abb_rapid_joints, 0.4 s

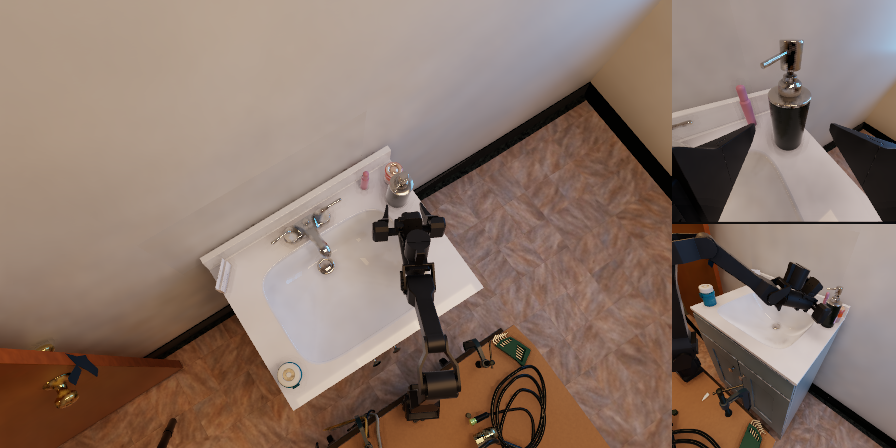R joints -28 99 59 20 0 0, 451 -244 106, 82 -44 -36, -47 -88 -1, 86. Camera 195 135 1475, 22 -14 -96, -54 -84 0
MoveAbsJ [-28.5,99.4,58.6,19.8,-0.2,0.3], vmax, fine, tool0;
g_MoveTo 86.0;

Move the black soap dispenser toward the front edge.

MoveAbsJ [-28.3,102.8,62.0,19.9,0.1,0.3], vmax, fine, tool0;
